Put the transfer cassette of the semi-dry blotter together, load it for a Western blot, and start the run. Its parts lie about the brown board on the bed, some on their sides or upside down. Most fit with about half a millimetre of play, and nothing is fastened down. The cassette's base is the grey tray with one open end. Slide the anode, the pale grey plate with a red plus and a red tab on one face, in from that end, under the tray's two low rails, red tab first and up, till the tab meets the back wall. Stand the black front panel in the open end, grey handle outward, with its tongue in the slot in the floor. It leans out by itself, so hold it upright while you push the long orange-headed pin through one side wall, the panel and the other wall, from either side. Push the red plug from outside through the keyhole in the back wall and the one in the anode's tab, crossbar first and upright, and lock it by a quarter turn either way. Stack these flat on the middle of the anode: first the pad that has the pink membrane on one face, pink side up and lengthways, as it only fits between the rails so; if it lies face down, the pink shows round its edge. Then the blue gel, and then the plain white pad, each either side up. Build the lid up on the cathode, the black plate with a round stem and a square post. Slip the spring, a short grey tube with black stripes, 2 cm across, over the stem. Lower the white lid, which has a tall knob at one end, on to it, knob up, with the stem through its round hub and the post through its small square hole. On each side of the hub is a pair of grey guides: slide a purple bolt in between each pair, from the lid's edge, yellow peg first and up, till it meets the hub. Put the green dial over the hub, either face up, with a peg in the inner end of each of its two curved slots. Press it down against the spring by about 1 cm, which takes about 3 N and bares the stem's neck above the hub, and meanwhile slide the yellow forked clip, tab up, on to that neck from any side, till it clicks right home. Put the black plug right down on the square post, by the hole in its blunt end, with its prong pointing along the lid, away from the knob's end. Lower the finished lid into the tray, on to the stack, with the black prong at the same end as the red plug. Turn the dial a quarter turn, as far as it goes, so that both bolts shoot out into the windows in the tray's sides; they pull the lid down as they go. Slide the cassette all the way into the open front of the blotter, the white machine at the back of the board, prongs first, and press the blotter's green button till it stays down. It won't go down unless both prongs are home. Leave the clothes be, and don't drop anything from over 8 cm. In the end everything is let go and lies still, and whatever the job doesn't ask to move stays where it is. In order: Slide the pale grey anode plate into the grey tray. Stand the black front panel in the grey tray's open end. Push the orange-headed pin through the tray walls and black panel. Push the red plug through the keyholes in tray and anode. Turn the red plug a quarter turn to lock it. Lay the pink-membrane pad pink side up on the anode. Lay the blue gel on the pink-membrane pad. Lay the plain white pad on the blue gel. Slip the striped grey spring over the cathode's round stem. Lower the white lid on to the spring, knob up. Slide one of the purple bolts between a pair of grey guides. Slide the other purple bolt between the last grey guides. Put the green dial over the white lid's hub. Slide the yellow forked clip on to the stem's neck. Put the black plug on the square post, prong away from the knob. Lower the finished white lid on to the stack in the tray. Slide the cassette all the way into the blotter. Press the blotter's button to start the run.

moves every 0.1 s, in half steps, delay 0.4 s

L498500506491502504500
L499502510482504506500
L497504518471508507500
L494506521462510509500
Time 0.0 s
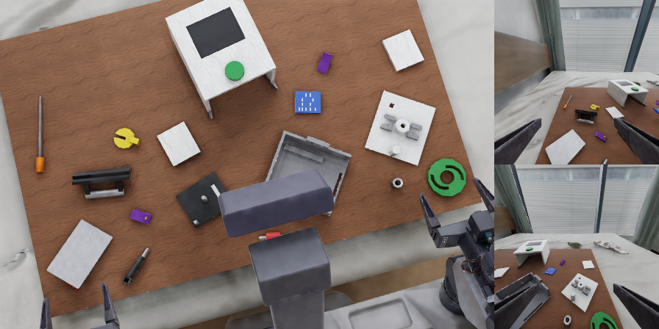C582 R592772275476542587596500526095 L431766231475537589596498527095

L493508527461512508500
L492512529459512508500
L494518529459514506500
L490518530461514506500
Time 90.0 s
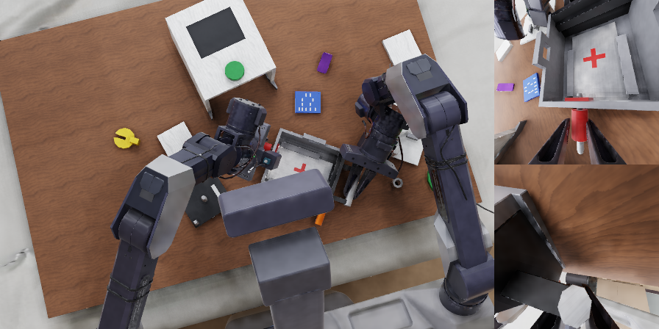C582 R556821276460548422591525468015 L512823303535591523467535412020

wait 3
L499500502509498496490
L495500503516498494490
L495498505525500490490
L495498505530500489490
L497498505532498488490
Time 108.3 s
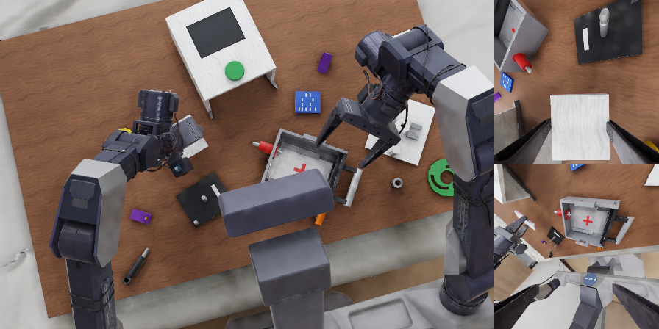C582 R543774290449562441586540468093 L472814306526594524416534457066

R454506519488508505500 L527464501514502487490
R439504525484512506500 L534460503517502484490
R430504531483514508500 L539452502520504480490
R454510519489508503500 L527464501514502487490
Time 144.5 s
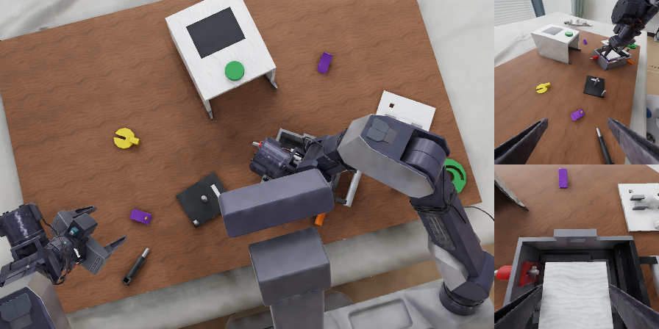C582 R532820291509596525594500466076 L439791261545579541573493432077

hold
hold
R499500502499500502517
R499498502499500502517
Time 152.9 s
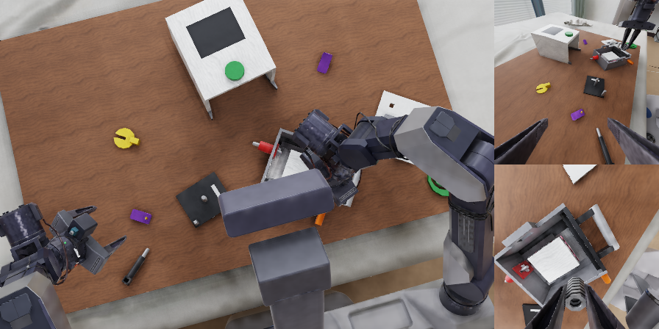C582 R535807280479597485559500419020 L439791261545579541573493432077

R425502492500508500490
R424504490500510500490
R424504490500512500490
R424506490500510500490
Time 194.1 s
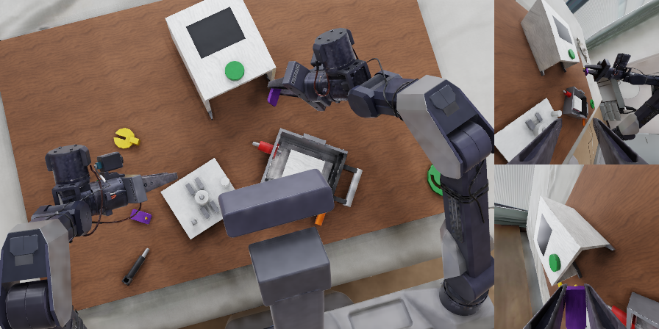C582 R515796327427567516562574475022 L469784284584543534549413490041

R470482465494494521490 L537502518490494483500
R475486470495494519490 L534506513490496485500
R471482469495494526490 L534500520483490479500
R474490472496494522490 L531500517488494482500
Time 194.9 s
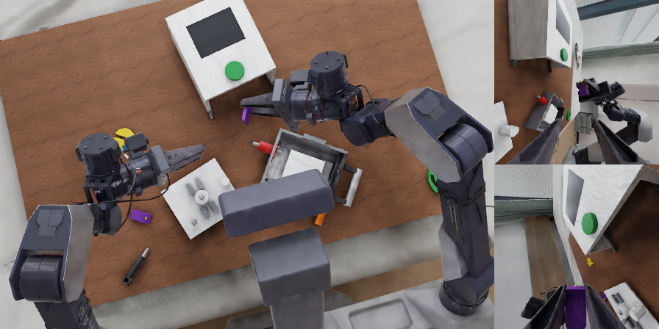C582 R501785315407536507533591475022 L482780295588524540520403512041

R493502488497496512490 L515504506492496490500
R496502491495496511490 L515504506491494487500
R497502495494498513490 L517506505489494487500
R499502496497500510490 L514506502492496490500
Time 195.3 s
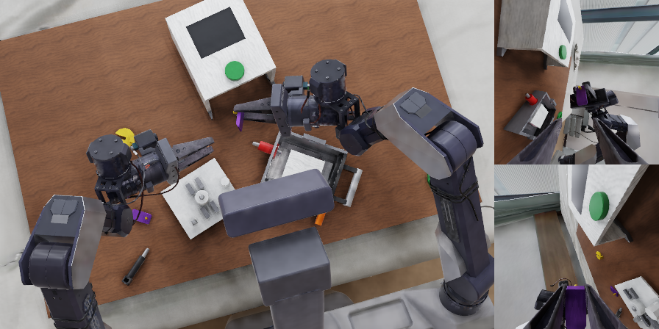C582 R497783312403523504521594473022 L487780297588517543509402520041

R499506496497498510490 L512506503492496490500
R499502496497496512490 L512504503491494487500
R501506498496498507490 L508506500494498492500
R502508499 L507508498
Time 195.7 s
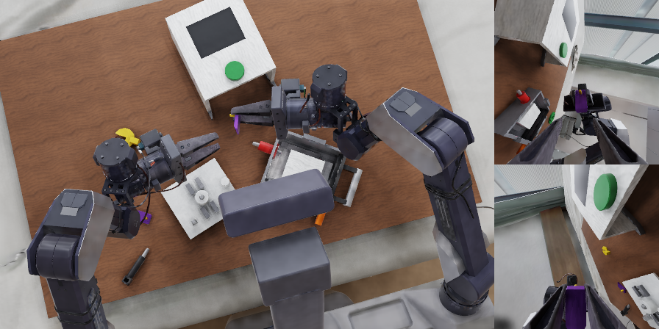C582 R496782311401513501513595472022 L489780299588511547498404526041

R502506499 L502504499
hold
hold
hold
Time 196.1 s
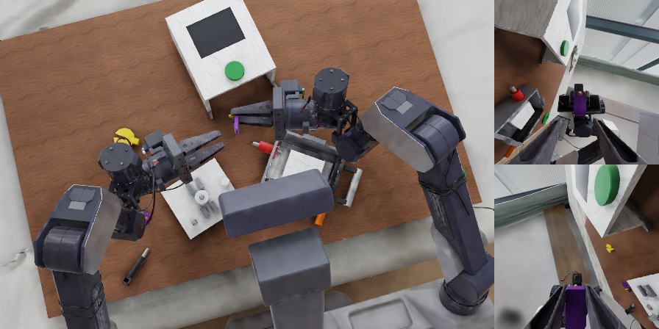C582 R496782311400508499508595471022 L490780300587508549492405529041

hold
hold
hold
hold
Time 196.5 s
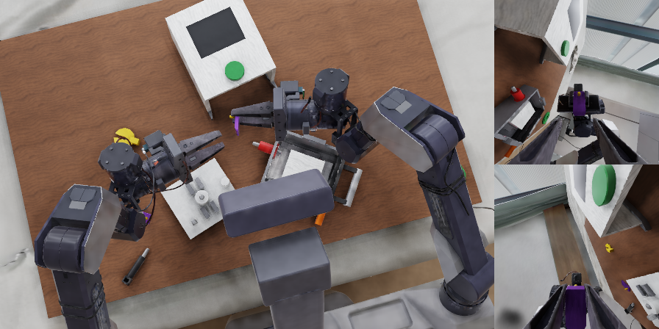C582 R496783310400508499508595470022 L490780300587508548492405530041

L514500508
L523502514
L525500515
L520502512502502501500
L516502510
L514502510
L514502510
L511500507
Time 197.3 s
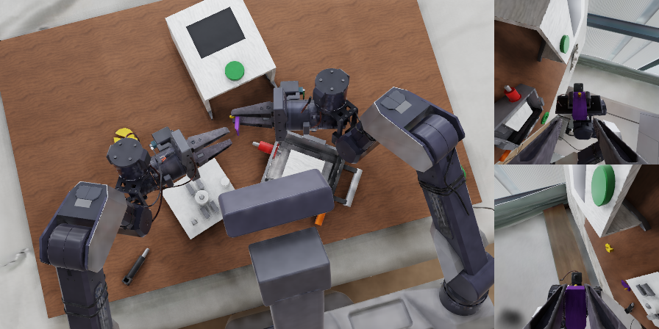C582 R496783310400508499508595470022 L494780302588508548492405530041

L511500507
L512502507
L509500506
L503502503
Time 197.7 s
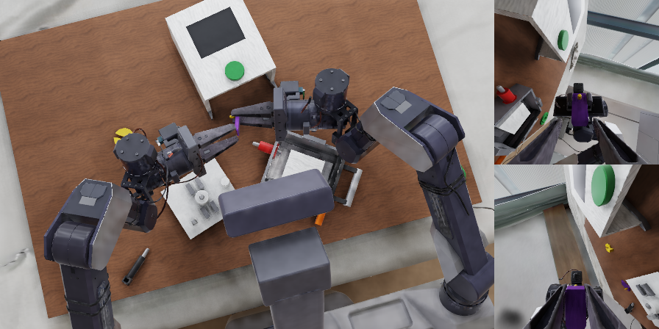C582 R496783310400508499508595470022 L497781303588508547492405530041

hold
hold
hold
L499498502502500501460
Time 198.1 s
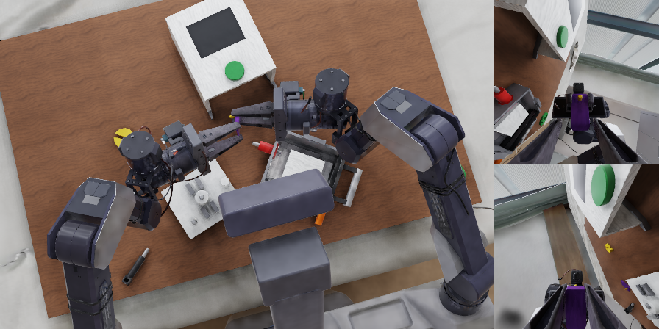C582 R496783310400508499508595470022 L499781304588508547492405530041

L499498502500500500460
L499500502500500500474
L500500500500500500479
L498500499500500500479
L498500499500500500479
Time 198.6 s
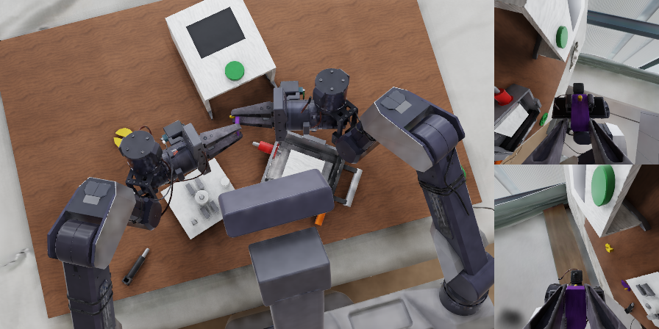C582 R496783310400508499508595470022 L499781304588508547492405530021

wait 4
R498498499502500501514
R500498500500500500513
R499500502500500500510
hold
hold
hold
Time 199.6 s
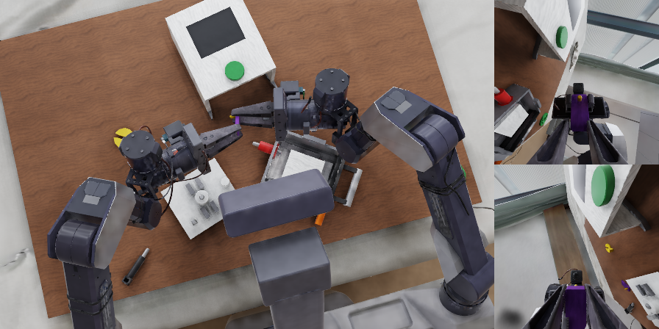C582 R496783310400508499508595470028 L499781304588508547493405530021

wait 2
R521496499
R543494501
R555496504502502494500
R555494504505502489500
R563496496509498484500 L500500500500500506490
R572496493510498478500 L500500500498498514490
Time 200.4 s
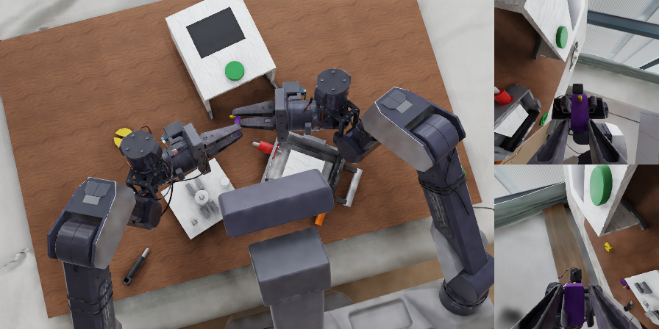C582 R499783310400508498508595469033 L499781304588508547493405530021

R572496493508498477500 L498494499498498514490
R571492490507498481500 L499488496502498517490
R573496489507500483500 L500496492501498521490
R578500488507500483500 L501496488498498522490
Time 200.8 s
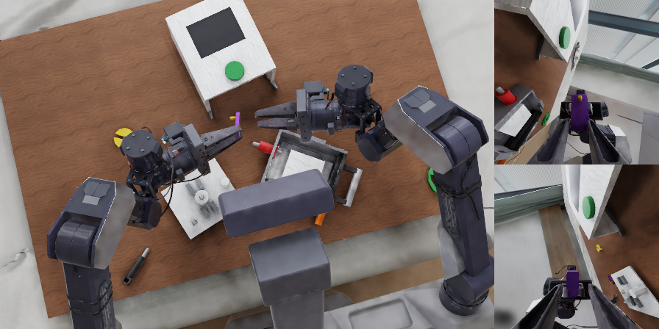C582 R509784309402517497518595474033 L499783304588512547496405531021

R554498492505500489500 L502492492500498515490
R553498494505500489500 L501494488500498515490
R564502486508498486500 L498506483499498520490
R574504485507500483500 L499510475496498522490
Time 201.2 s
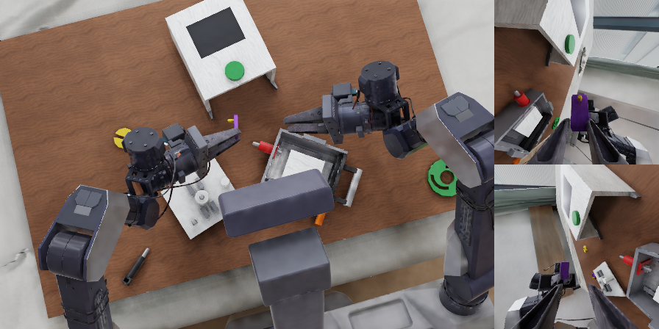C582 R525785306406533496533592480033 L498784302583527548511406533021

R552498491503502490500 L501504482498498514490
R552500493503502488500 L499506479498500516490
R563504488506498485500 L497514474498498522490
R574504487507500483500 L498514468498498522490
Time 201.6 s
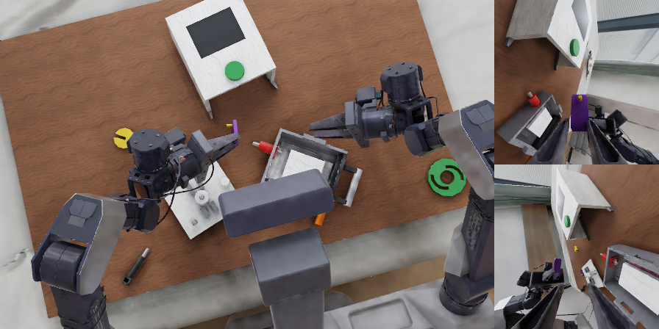C582 R535786303409540496540590484033 L498785300579537550521408534021

R551500497505502489500 L502506476498500514490
R551502495506502487500 L500510475498500514490
R563506490509498484500 L498516470499498520490
R574508487506500479500 L498522462496498524490
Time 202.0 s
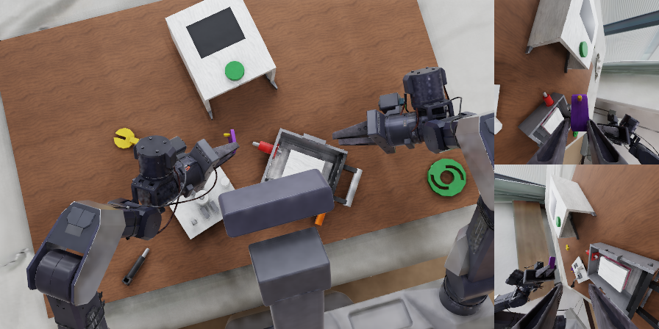C582 R547788300413549495549586487033 L497788296572548550533413536021

R552504493504502485500 L501510471498500516490
R549504495507502481500 L500518463497500520490
R559506489511496474500 L495532451496498532490
R546502492509498475500 L496542437494498538490
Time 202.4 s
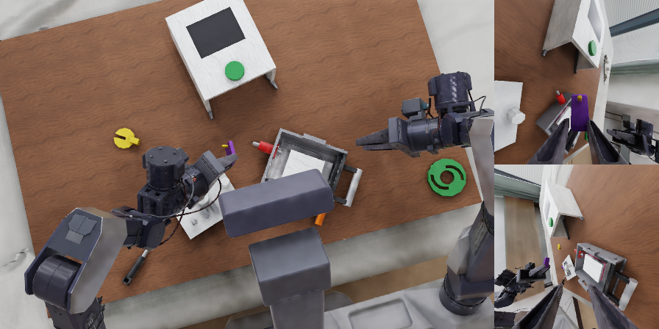C582 R559789297418557496558581492033 L496792291563558551544419539021

R523500498505500481500 L499542435495500536490
R506498500505500491500 L504528455496502522490
L501532457496500524490
L495540451495496534490
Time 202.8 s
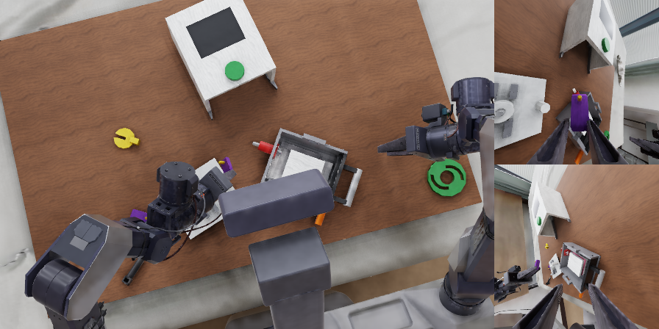C582 R570791295429571498571571497033 L494799282546573551560432543021

L498548437492498537490
L500550438492500537490
L503534459494502523490
L503532466494502523490
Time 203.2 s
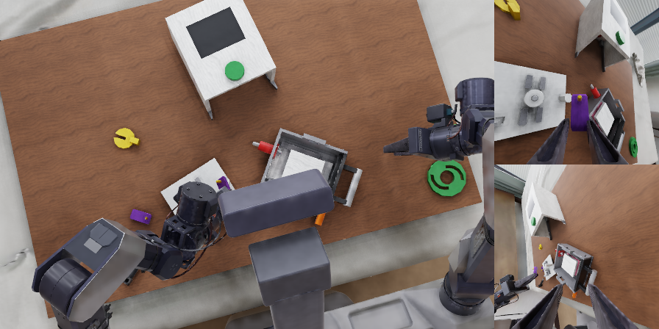C582 R571791295432573500573568499033 L493805274528581551571447546021

L496532470497496528490
L503528472496500522490
L504526476494500521490
L501522482496498522490
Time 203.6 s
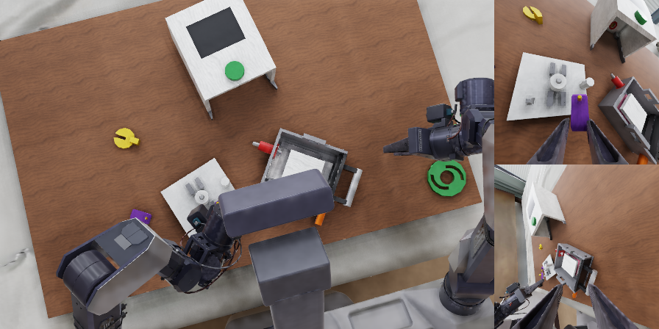C582 R571791295432573500573568499033 L492811266512587548579463548021

L503522482497500520490
L500518484496500515490
L501516488496498515490
L502514492497498518490
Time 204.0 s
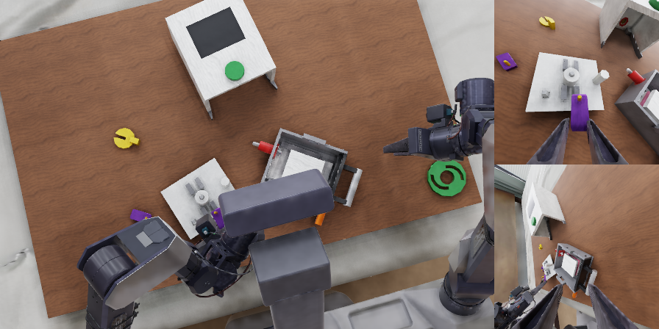C582 R571791295432573500573568499033 L491816262496589546583477551021

L502516492497500518490
L502512492499500512490
L502512494498500514490
L501512496498498516490
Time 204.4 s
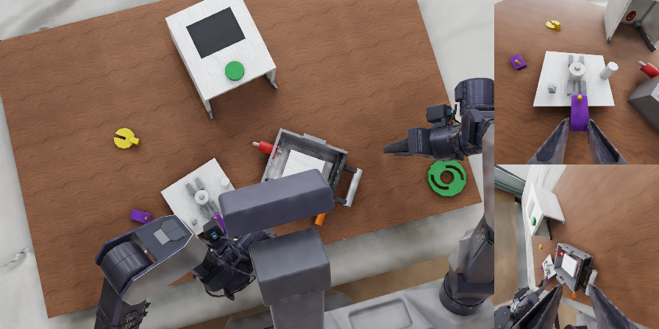C582 R571791295432573500573568499033 L490819259485589544584488553022

L502510499497500510490
L503506497
hold
hold
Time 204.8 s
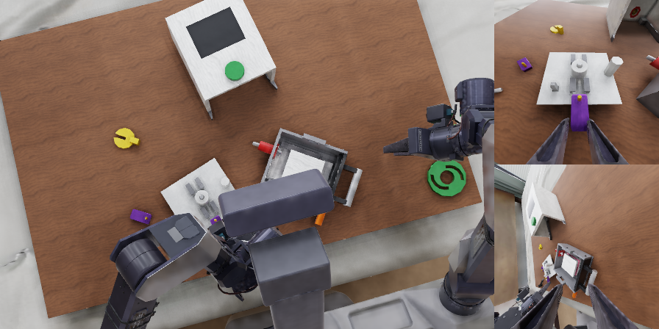C582 R571791295432573500573568499033 L490821258474587542584499554022

L504500499
L505500497498502499490
L504500499
L500500500
hold
